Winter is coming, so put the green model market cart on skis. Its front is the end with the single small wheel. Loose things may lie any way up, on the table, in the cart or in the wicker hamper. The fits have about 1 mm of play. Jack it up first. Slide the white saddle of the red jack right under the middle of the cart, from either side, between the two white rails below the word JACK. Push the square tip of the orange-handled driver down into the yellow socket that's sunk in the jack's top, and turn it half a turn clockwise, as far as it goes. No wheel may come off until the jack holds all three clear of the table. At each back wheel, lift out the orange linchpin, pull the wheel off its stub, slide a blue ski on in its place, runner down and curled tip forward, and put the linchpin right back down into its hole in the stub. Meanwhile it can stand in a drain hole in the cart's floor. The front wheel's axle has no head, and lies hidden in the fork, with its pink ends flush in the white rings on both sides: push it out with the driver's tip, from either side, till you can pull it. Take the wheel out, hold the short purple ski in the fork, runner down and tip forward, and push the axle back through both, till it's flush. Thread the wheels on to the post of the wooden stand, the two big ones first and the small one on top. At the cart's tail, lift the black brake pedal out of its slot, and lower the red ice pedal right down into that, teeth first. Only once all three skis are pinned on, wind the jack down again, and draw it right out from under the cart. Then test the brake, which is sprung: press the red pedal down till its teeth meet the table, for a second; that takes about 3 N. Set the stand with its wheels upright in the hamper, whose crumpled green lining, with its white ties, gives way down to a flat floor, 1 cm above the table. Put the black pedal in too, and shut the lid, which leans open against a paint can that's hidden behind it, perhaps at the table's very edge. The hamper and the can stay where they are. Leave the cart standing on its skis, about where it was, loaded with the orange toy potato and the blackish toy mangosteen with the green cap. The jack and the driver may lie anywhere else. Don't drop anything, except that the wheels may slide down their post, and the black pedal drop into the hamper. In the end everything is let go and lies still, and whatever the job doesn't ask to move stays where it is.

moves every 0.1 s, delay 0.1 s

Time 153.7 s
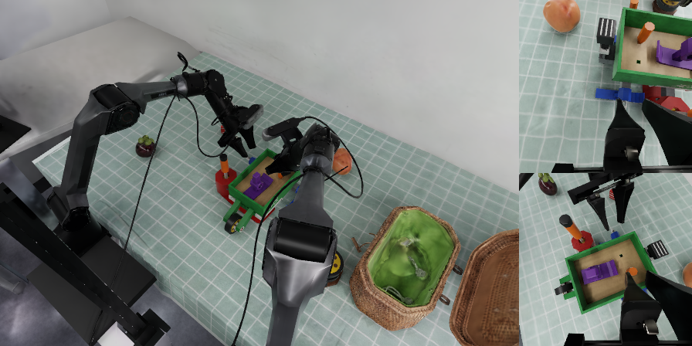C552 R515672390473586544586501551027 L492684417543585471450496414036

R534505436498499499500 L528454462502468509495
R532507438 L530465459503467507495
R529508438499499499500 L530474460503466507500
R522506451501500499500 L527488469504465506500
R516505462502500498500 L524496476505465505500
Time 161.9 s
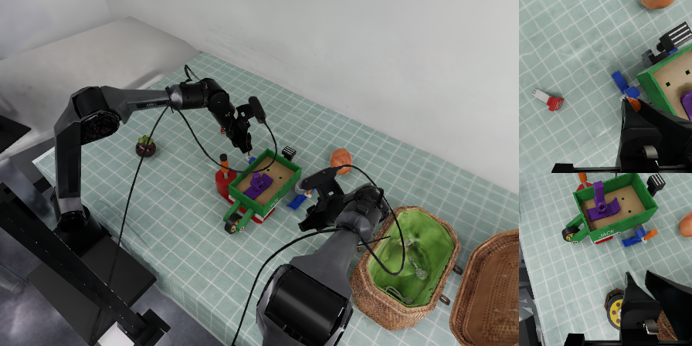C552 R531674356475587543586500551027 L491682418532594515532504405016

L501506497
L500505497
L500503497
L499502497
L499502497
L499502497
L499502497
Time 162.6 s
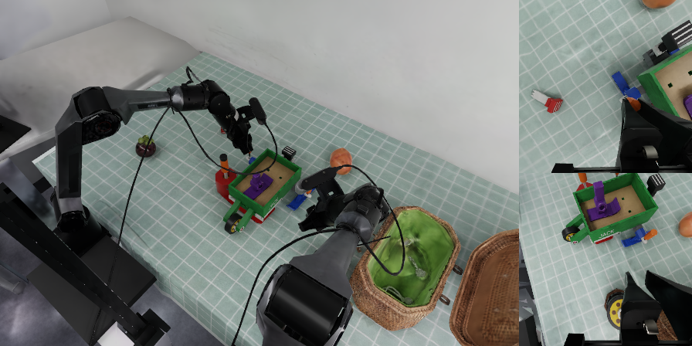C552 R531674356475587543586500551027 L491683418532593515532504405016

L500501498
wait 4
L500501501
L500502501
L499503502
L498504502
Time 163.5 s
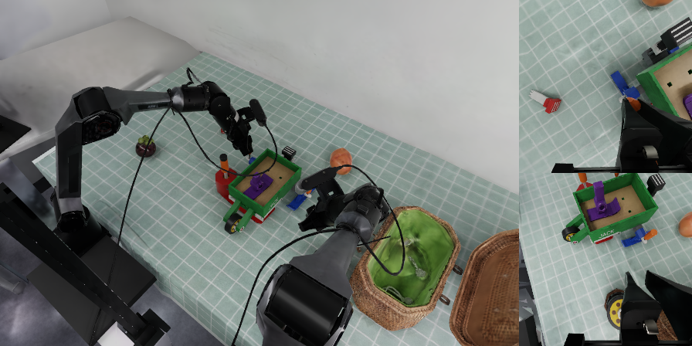C552 R531674356475587543586500551027 L491684418532594515531504405016

L498505502
L498506503
L499508503
L499511502
L499509502
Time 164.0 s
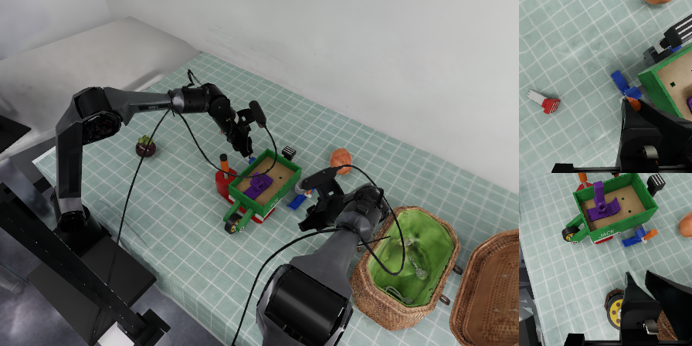C552 R531674356475587543586500551027 L491685418532593515532504405016

L499506502
L499502502
L499501502
L499501502
L499501501
L500505499
L502509498
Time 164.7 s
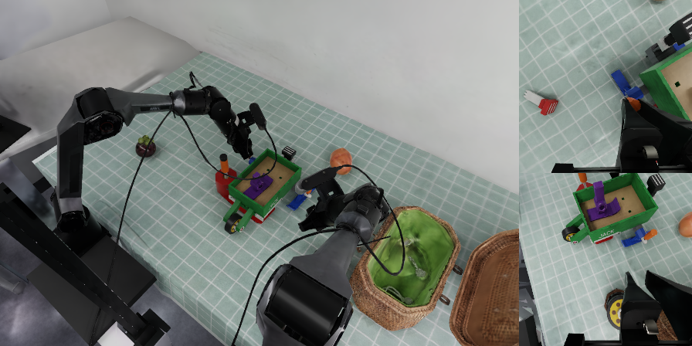C552 R531674356475587543586500551027 L491687418532594515532504405016

L502508498
L501505499
L500503499
L500503499
L500503499
L500503499
L500503499
L500503499
L500503499
L500502499
L500502499
L500502499
L500502499
L500502499
L500502499
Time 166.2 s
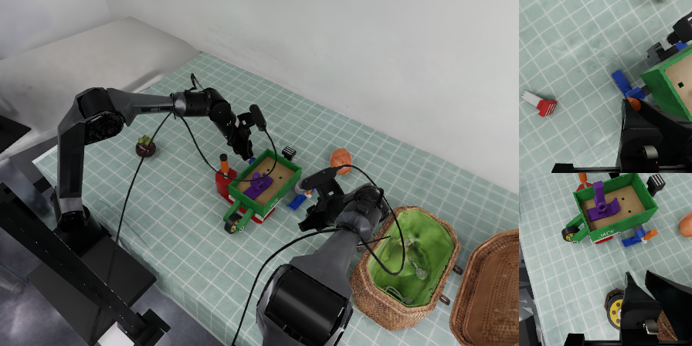C552 R531674356475587543586500551027 L491688418533593515532504405016

L500502499
hold
L500502500
L501502500
L500503501
L499504502
L500504502
L500504502
L500504502
L499504502
L499504502
L499504502
L499504502
L499504502
L499504502
L499504502
L499504502
L499504502
L499504502
L499502502
L500501502
L500503502
L500505502499501501490
L500505502
L499504502
L499505502
L498505502
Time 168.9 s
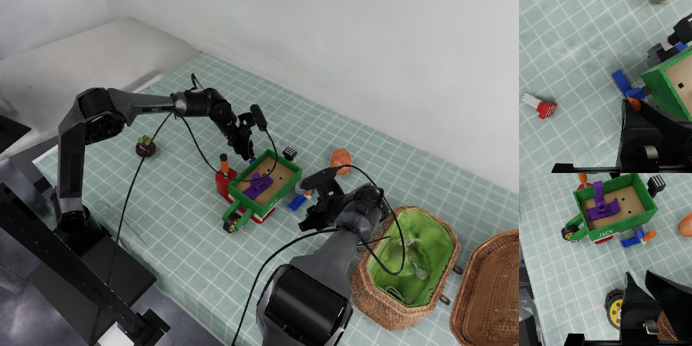C552 R531674356475587543586500551027 L492688418533593515531504405016

L498505502
L498505502
L498505502
L498505502
L498505501
L498505501
L498505502
L498505502
L498505502
L499501501
L499497501500499499490
L499497501
L499498501
L499498501
L499498501
L499498501500500500514
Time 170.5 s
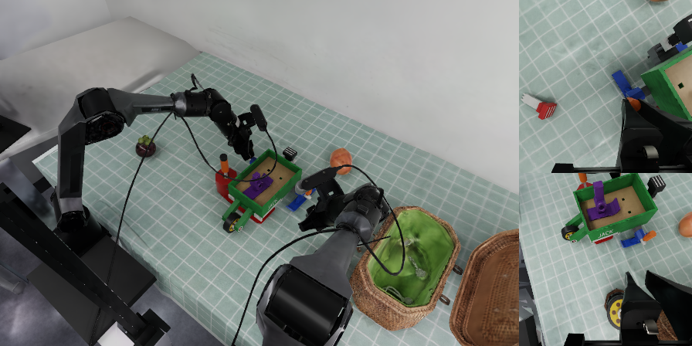C552 R531674356475587543586500551027 L492688418534593515531504405016

L499498501500500500513
L499498501500500500509
L501493502
L501491502
L501491502
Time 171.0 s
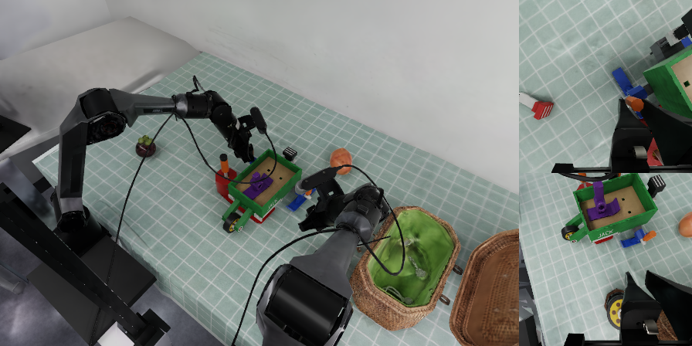C552 R531674356475587543586500551027 L492691418533594514531504405027

L499481501
L496471501
L495462490501495500500
L494459480501491500500
L496461463501485498500
L498463449501482497500
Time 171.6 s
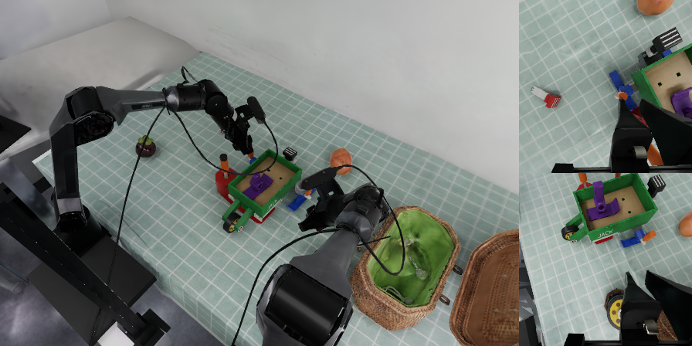C552 R531674356475587543586500551027 L491678414534592517537503407027

L499470440501482496500
L498476436500483497500
L498484442501482496500
L499489448502480495500
L501499467503482495500
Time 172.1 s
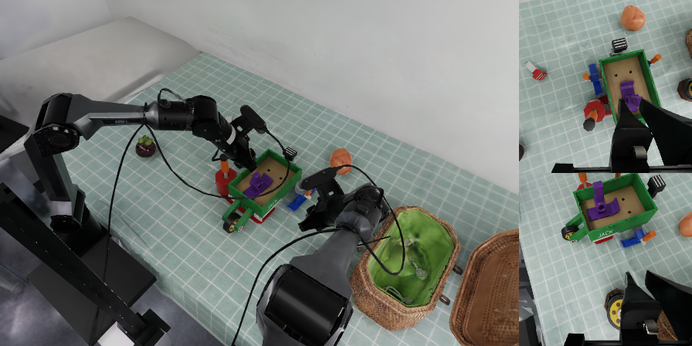C552 R531674356475587543586500551027 L493666389536590526558501418027

L502506483503485495500
L501507495503491498500
L500505501503495500500
L500504502
L500504502
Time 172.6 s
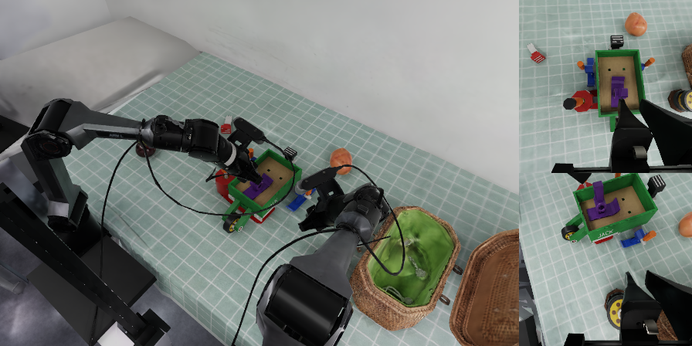C552 R531674356475587543586500551027 L494666382536587534570498429027

L500504501
L500504501
L499503501
L499502501
hold
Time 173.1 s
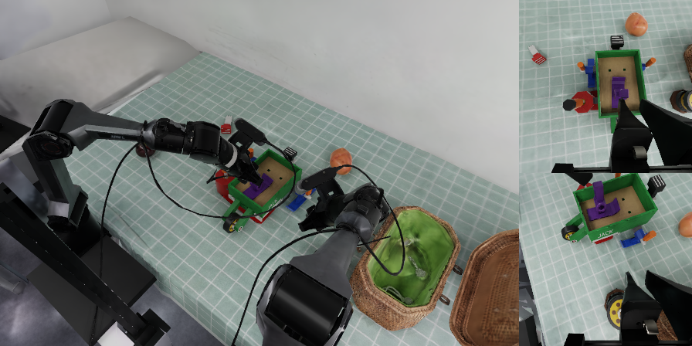C552 R531674356475587543586500551027 L494666382536587535570500429027

hold
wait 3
L503510505
L507520511
L511526514
L513526515
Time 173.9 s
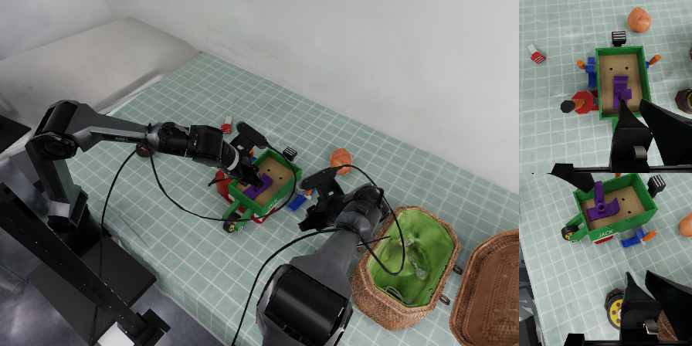C552 R531674356475587543586500551027 L495671383533587535570502429027

L510515511
L507506506
L504499503
L504498503
L503498503
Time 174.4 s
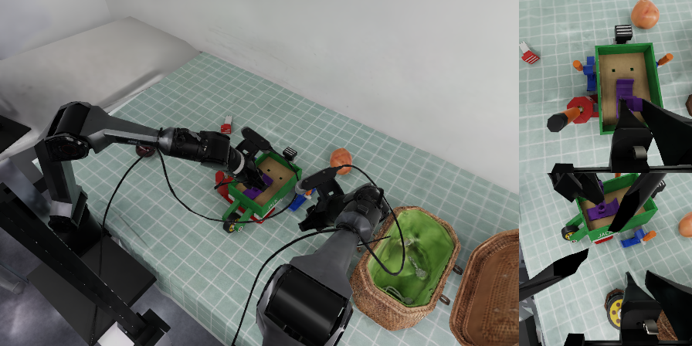C552 R531674356475587543586500551027 L497677386533587535570502429027

L503498503
L502498502
L501498501
hold
hold
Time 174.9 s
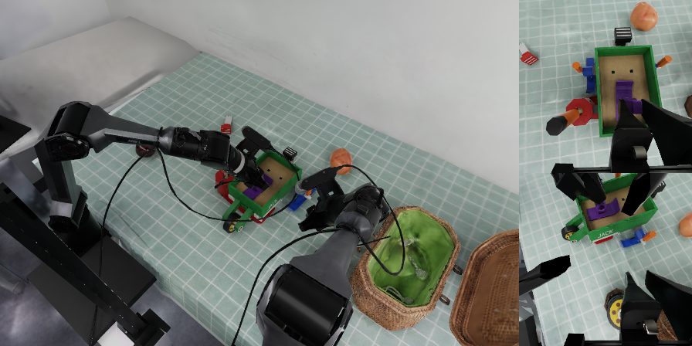C552 R531674356475587543586500551027 L497676386534587535570501429027

L500499500500500500479
L500499500500500500479
L500499500500500500491
L500499500500500500494
L500499500500500500494
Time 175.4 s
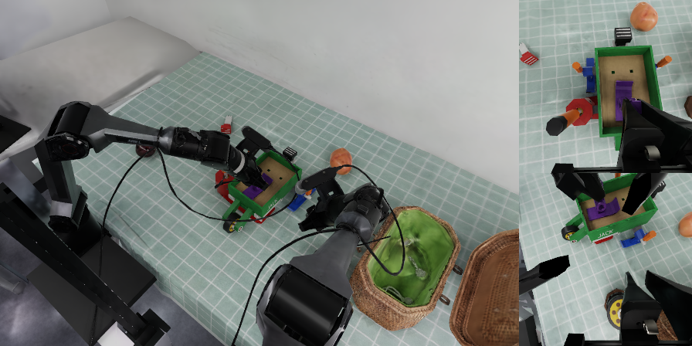C552 R531674356475587543586500551027 L497676386535587535570501429014

L500499500500500500494
L500487500
L499475500
L489459501499509500490
L477448500497516499490
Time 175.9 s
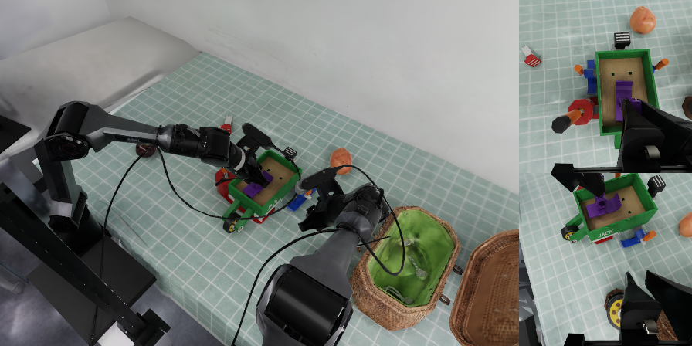C552 R531674356475587543586500551027 L497672387535587535569502428014

L459449498496525498490
L445456494496530497490
L434477491496530498490
L432492490497529497490
L433511491497525499490
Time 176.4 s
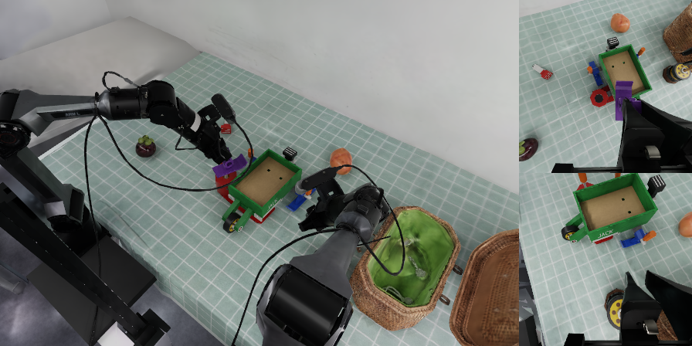C552 R531674356475587543586500551027 L476655387546587517542496409014

L436523492498522500490
L440534493499520501490
L443540494499520501490
L448544494500520500490
L452547493501520499490
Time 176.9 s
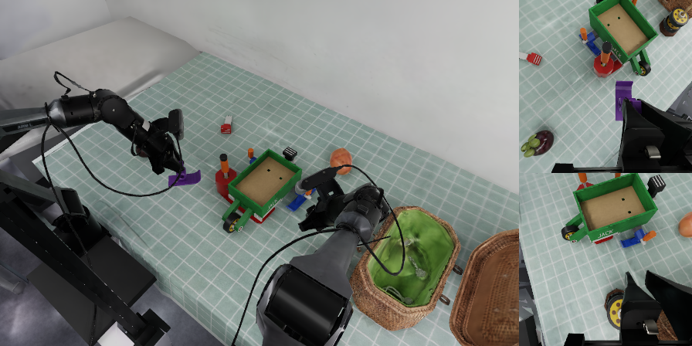C552 R531674356475587543586500551027 L448667386546589501514494401014

L459546491503519497490
L465545491505518495490
L477540494506514495490
L487537497505510495490
L497529499503504496490
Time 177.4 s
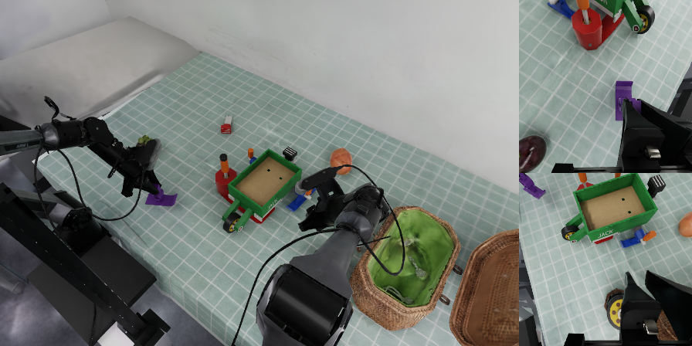C552 R531674356475587543586500551027 L430687383547588493489498401014

L501524499
L503514499
L503507499
L503503498
L502502497
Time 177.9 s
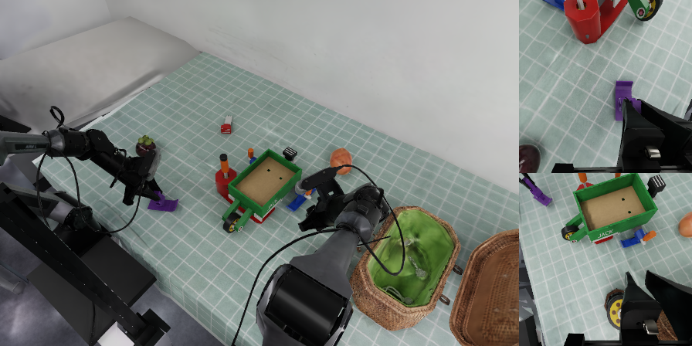C552 R531674356475587543586500551027 L430694383549587496487503401014

L502502497
L502502496
L502501497
L501500498
hold
